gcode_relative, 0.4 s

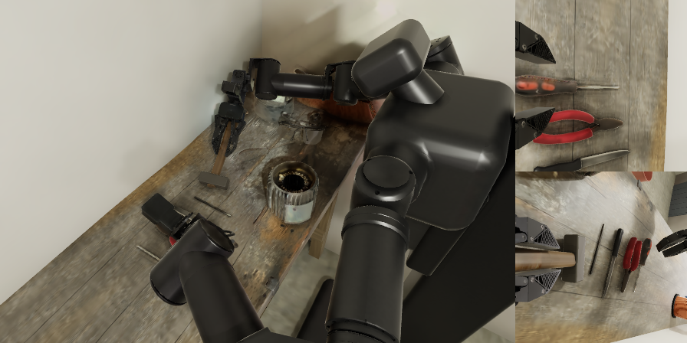R 515 -1 70, -19 77 -61, 95 30 8, 29. L 371 379 77, 50 0 -87, 0 -100 0, 59. Camera -19 613 816, 38 -58 -72, -85 -53 -1

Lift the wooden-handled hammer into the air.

T1 G91 G1 X0.5 Y-0.4 Z-0.1 A0.0 B0.0 C0.0 S0.0
T2 G91 G1 X0.0 Y0.0 Z0.0 A0.0 B0.0 C0.0 S59.8
